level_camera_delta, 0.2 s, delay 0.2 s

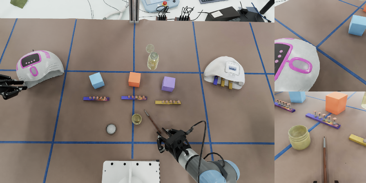R 133 763 66, -40 71 58, 83 0 56, 30. L -537 666 274, 47 80 38, 64 0 -77, 35. Camera 796, 2 94 35, 100 -2 0

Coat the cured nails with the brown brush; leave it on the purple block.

R494517509500500500497 L500500500500500500499
